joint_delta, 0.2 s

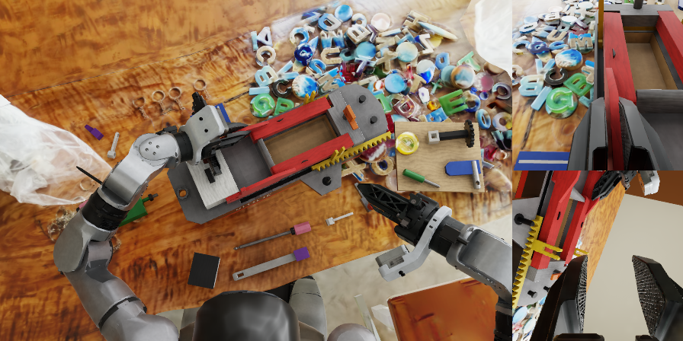R joints -68 -123 54 -3 24 -64 26, 235 -155 220, 53 74 -42, 13 42 90, 32. L joints -68 57 -34 -1 -61 43 -33, 359 27 107, 40 -82 -40, -90 -44 0, 6. Camera 117 -2 846, 23 1 -97, 4 -100 0

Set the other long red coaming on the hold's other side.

R500500500500500500500501 L491485493509503505508494
